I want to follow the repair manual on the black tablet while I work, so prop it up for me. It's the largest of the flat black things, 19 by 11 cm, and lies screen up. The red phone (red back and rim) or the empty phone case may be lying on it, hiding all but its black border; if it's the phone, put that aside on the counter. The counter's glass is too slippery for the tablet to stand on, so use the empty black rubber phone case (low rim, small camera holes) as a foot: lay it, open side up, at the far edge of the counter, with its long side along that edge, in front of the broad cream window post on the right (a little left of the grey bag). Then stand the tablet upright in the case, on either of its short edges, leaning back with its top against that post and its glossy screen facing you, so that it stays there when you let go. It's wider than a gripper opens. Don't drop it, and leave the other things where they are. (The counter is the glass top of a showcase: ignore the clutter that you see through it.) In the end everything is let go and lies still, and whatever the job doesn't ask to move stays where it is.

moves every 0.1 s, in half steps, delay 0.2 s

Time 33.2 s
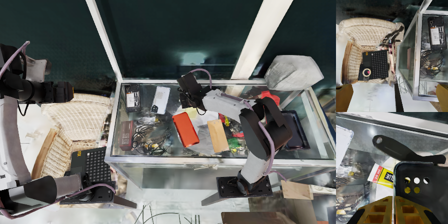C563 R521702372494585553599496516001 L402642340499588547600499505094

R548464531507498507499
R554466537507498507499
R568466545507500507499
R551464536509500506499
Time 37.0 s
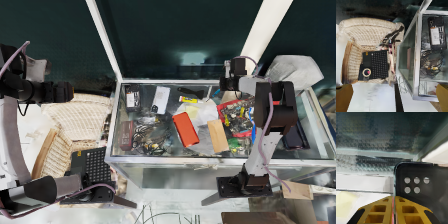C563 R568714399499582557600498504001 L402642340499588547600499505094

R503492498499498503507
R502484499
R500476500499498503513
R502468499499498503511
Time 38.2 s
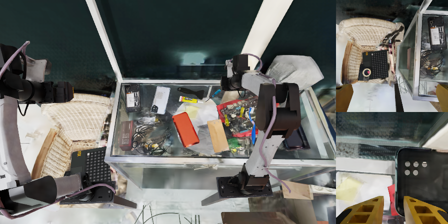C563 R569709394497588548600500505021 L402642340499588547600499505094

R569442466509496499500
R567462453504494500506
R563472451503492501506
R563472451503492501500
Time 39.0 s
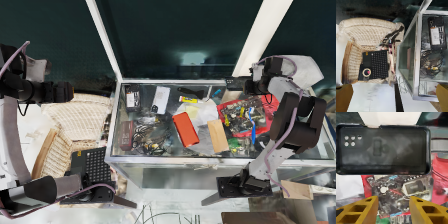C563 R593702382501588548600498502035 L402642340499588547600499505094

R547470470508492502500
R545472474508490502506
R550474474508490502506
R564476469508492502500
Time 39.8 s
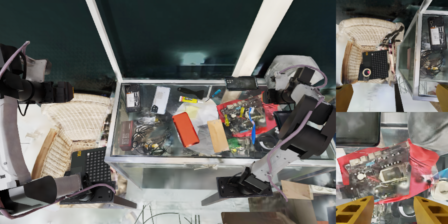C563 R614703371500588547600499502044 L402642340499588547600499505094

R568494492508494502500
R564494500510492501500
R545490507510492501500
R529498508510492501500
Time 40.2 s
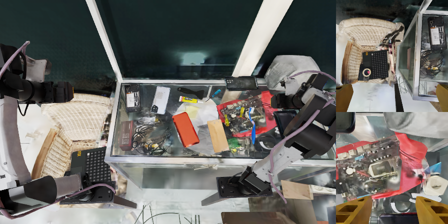C563 R624707366499588547600501501048 L402642340499588547600499505094

R517504513510492501500
R517506515512494500500
R512508511510496501500
R505506508508496502500
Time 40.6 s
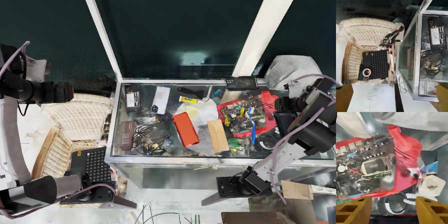C563 R629711366497588547600501503048 L402642340499588547600499505094

R500508504507498503500
R497512502505498504500
R496512500503498505500
R496506500503498505500
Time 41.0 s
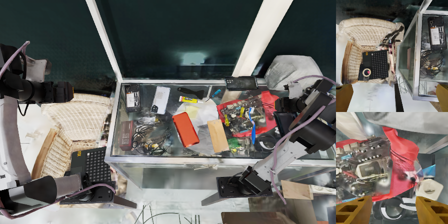C563 R630713367499587549600499504048 L402642340499588547600499505094

R497506502505498504500
R497506502505498504500
R496506500505498504500
R494504499503498505500
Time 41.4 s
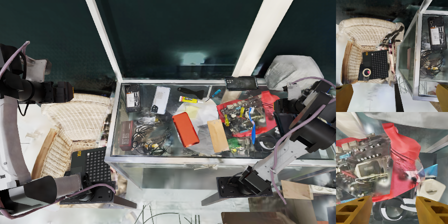C563 R630715367498587549600500504048 L402642340499588547600499505094

R495506496
R495504496
R495504496
R495504496
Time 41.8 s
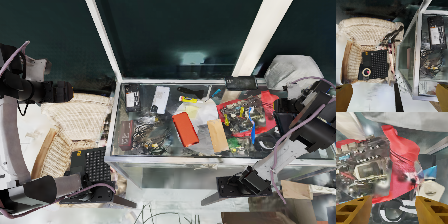C563 R631715367498586550600499504048 L402642340499588547600499505094

R495504496
R495504496
R495504496
R495504496
R496504498
R496504498
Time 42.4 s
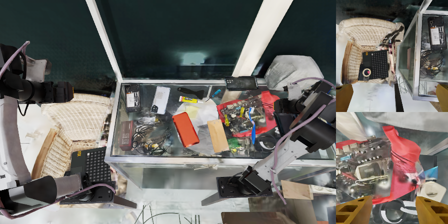C563 R631715367497586551600500505048 L402642340499588547600499505094

R496504498
R496504498
R496504498
R496504498
R496504498
R496504498
R496504498
R496504498
R496504498
R496504498
R496504498
R496504498
R496504498
R497500495
R497494492
R500494481494500502500
R505494473490500499500
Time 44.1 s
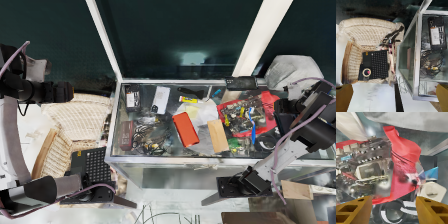C563 R631715367497586551600501505048 L402642340499588547600499505094

R509492454483502496500
R516492443480504494500
R525492430476508492500
R531492421472512489500
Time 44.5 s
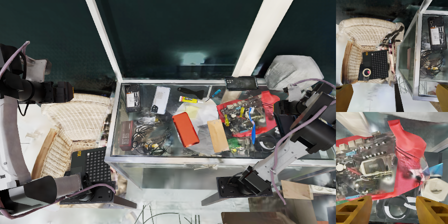C563 R629715364493587548600505507048 L402642340499588547600499505094

R536494418471516488500
R538494414469516484500
R537494413469516484500
R535494412469514484500
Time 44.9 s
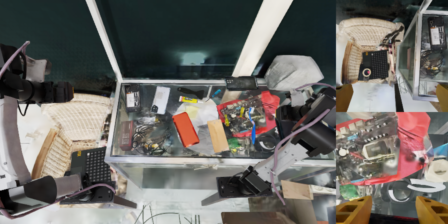C563 R629715354491592539600508503048 L402642340499588547600499505094

R500500500500500500500
R500500500500500500500
R501500509
R502500506
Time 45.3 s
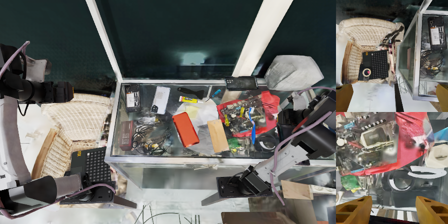C563 R630715349491593535600510500048 L402642340499588547600499505094

R502500506
R502500503
R501500502
R500500500
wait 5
R500500500499500498500
R500498500498502497500
R503494498495504492500
R505490497491506489500
R510486494487508482500
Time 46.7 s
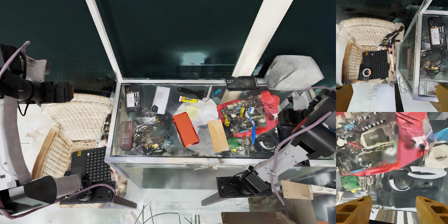C563 R630715349491593535600510500048 L402642340499588547600499505094

R514480491483510477500
R516480480482510478500
R519478467481508481500
R520478452479506485500
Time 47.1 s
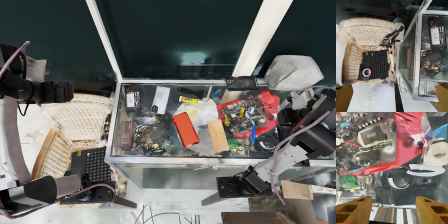C563 R629715349495595531600507497048 L402642340499588547600499505094

R522480448479504485500
R522478460485502484500
R525478461486500485500
R525478461486500485500
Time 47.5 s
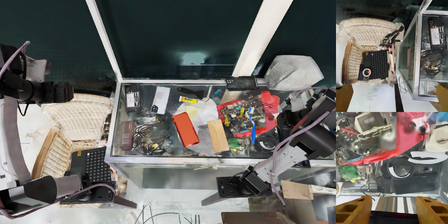C563 R628715344495598522600506495048 L402642340499588547600499505094

R525480461486500485500
R525480468488500484500
R525480468488502484500
R525480468488502484500
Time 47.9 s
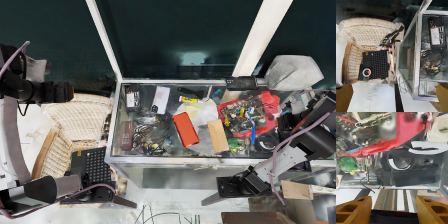C563 R628715340495599516600506495048 L402642340499588547600499505094

R525480468488502484500
R525480472489500486500
R525478475491500486500
R523478476491500486500
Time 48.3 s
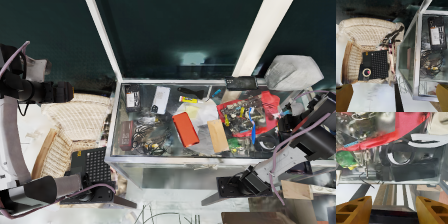C563 R628715337495599512600505495048 L402642340499588547600499505094

R524480482493500485500
R525478487496500486500
R523478488496500486500
R524478490496500486500
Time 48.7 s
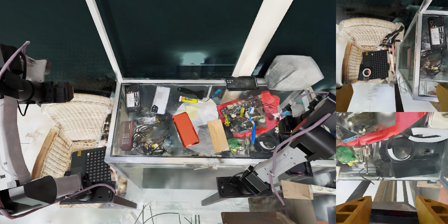C563 R628715335495599509600505495048 L402642340499588547600499505094

R524478490496500486500
R524478490498500485500
R525478491499500487500
R525478491499500487500
R525478491499500487500
R519476500499500487500
R515472509499500487500
R509448522498500485500
R507424533498502485500
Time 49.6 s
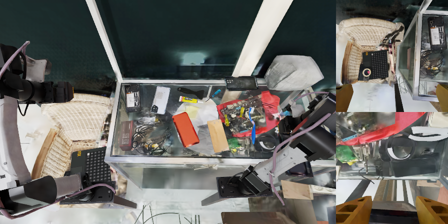C563 R628715335495600508600505495048 L402642340499588547600499505094

R519396542504502483500
R539374547513504480500
R546390516522514486500
R544410491531522492500
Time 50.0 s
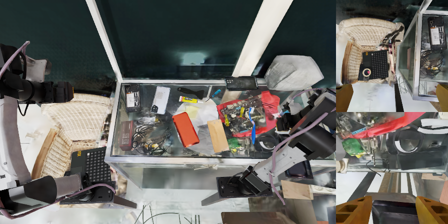C563 R624710334491600501599509494048 L402642340499588547600499505094

R541424464536530501500
R535436450538534507500
R520448442538532512500
R516452443538530512500
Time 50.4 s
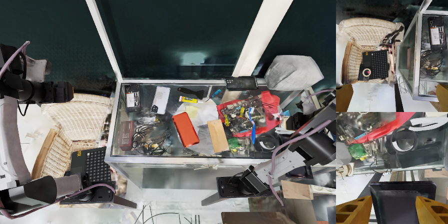C563 R629702329488599510597514480048 L402642340499588547600499505094

R514454444540528510500
R515452445540528508500
R514456447541528505505
R514458447540528503505
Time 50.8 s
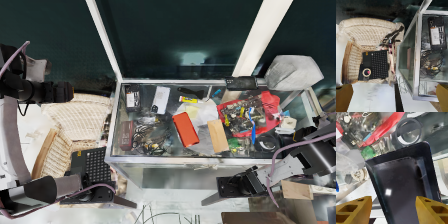C563 R629701315477593527586532461048 L402642340499588547600499505094

R514460447539530502500
R514462447538530500500
R512468448537530498500
R513474449534530498500
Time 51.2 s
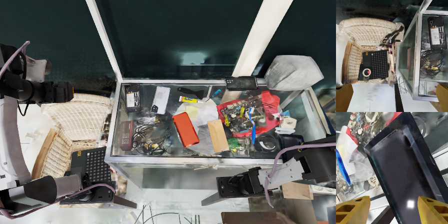C563 R629700303474584547571550450052 L402642340499588547600499505094

R511482450533530500500
R510490449532530501500
R508496452532532501500
R508498452531532500500
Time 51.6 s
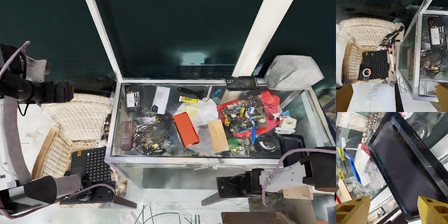C563 R628699293479572566553565446052 L402642340499588547600499505094

R507504458531530500500
R506508461531530500500
R503514467531530500500
R502516470531532500500
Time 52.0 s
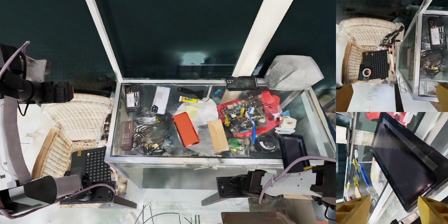C563 R626701285487558581533579449052 L402642340499588547600499505094

R503518475529532501500
R503520479529532501500
R503522482528530499500
R501520483525530498500
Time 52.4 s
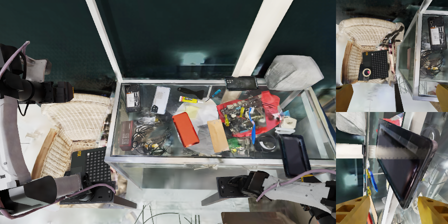C563 R623706281499540592515591460052 L402642340499588547600499505094

R507512484516520495500
R508510486510518494500
R510510486507516493500
R506512487508516495500
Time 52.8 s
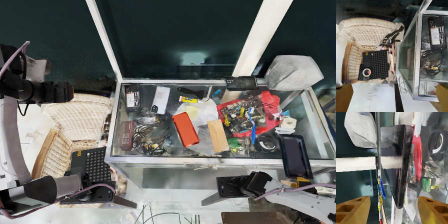C563 R621710280511525596502597475052 L402642340499588547600499505094

R508510486505512492500
R508510486503512493500
R507510484503512493500
R505510485503510493500
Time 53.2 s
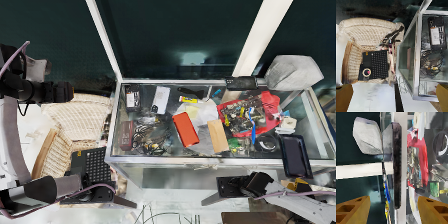C563 R620712280519517597495598483052 L402642340499588547600499505094

R506510487500508493500
R507506489497506492500
R509504487495502489500
R509504487493500488500
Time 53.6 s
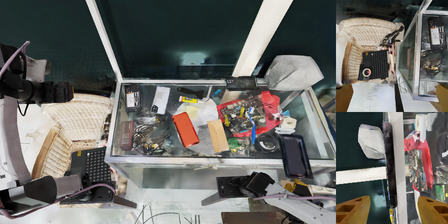C563 R619713280524512596491599490052 L402642340499588547600499505094

R510502486493500488500
R510502486491500489500
R510502486491500489500
R509502485491498489500
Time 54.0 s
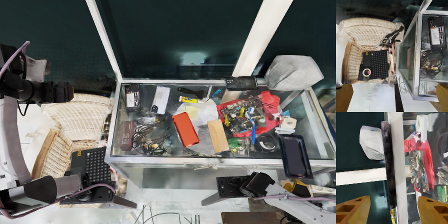C563 R619714280525511596491599491052 L402642340499588547600499505094

R508502486491498489500
R508502486491498489500
R509502487491498489500
R509502487491498489500
R509502487491498489500
R509502487491498489500
R509502487491498489500
R509502487491498489500
R509502487492498491500
R507500489493498493500
R505500490494498494500
R505500492494498494500
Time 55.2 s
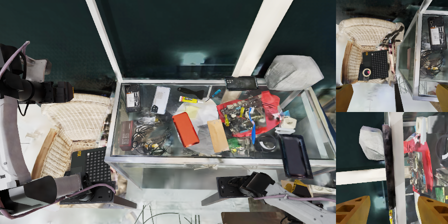C563 R619714279526512596493599490052 L402642340499588547600499505094

R503500493494498494500
R503500493494498494500
R503498493495498496500
R503498493495498496500
R503500493495498496500
R503500493495498496500
R503498493495498496500
R506498501495498496500
R506500510495498496500
R513498532495498496500
R518498550495498496500
R517492542
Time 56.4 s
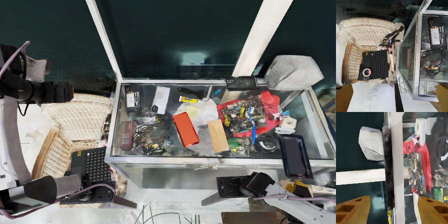C563 R620714280526512596495599489052 L402642340499588547600499505094

R520490535
R521492534
R519490538
R517488527
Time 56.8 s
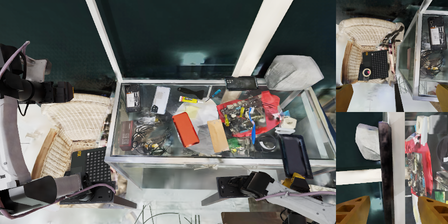C563 R621715287524513596496599487052 L402642340499588547600499505094

R517488520
R516490518
R513490520
R513490520
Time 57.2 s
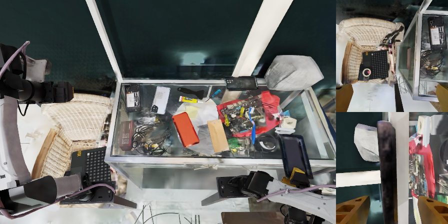C563 R622715291525513596495599487052 L402642340499588547600499505094

R512490519
R512490516
R512490516
R510490512500500500460
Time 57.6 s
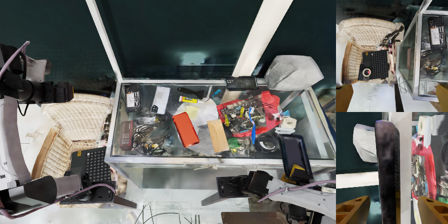C563 R623715294525514596495599487052 L402642340499588547600499505094

R507488507500500500460
R508490505499500498468
R504496502498498497485
R498502504494494499487
